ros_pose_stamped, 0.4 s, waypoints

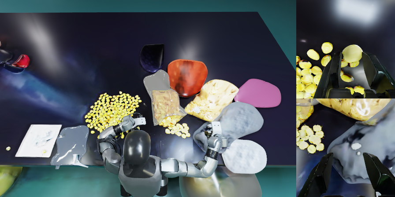R 238 -417 154, 58 3 -81, 3 -100 -1, 49. L 288 59 55, 7 -28 -96, -98 -21 0, 32. Camera -124 -47 1127, 53 3 -85, 5 -100 -1
right_pose: {position: {x: 0.2377, y: -0.4169, z: 0.1540}, orientation: {x: -0.952, y: -0.010, z: -0.307, w: 0.010}}
right_gripper: {position: 0.0492}
left_pose: {position: {x: 0.2878, y: 0.0589, z: 0.0545}, orientation: {x: 0.771, y: -0.620, z: 0.116, w: 0.090}}
left_gripper: {position: 0.0321}

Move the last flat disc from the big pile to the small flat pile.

right_pose: {position: {x: 0.2378, y: -0.4169, z: 0.1541}, orientation: {x: -0.952, y: -0.011, z: -0.307, w: 0.010}}
right_gripper: {position: 0.0499}
left_pose: {position: {x: 0.2886, y: 0.0567, z: 0.0598}, orientation: {x: 0.768, y: -0.622, z: 0.120, w: 0.099}}
left_gripper: {position: 0.0215}
